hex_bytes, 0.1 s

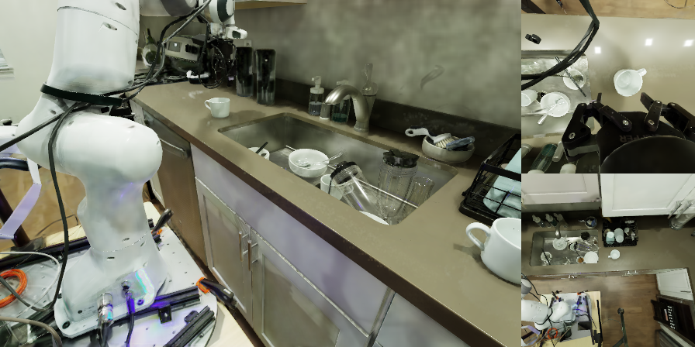R -150 208 1087, -5 100 7, -61 -9 79, 87. Camera 354, 0 50 86, 100 0 0

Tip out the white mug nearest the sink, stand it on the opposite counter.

7FB7FC7FF800800800002
